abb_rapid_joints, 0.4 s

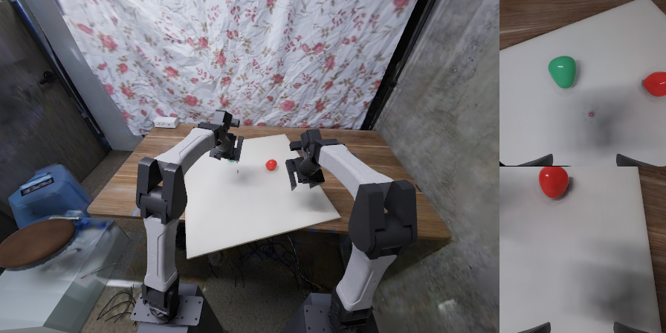R joints 11 104 89 -50 -1 -2, 393 -170 126, 42 10 -90, 23 -97 0, 73. L joints -14 118 110 -42 -3 -3, 504 132 155, 63 -10 -77, -16 -99 0, 74. Camera -120 0 712, 73 5 -69, 7 -100 0
T_ROB_R: MoveAbsJ [11.2,104.1,89.5,-50.0,-0.8,-1.6], vmax, fine, tool0;
T_ROB_R: g_MoveTo 72.6;
T_ROB_L: MoveAbsJ [-13.9,117.9,109.8,-42.0,-3.1,-3.5], vmax, fine, tool0;
T_ROB_L: g_MoveTo 73.8;

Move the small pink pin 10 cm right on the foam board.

T_ROB_R: MoveAbsJ [10.6,102.0,87.6,-49.2,-0.5,-1.8], vmax, fine, tool0;
T_ROB_R: g_MoveTo 73.6;
T_ROB_L: MoveAbsJ [-13.0,116.1,108.2,-42.1,-3.1,-3.9], vmax, fine, tool0;
T_ROB_L: g_MoveTo 74.0;
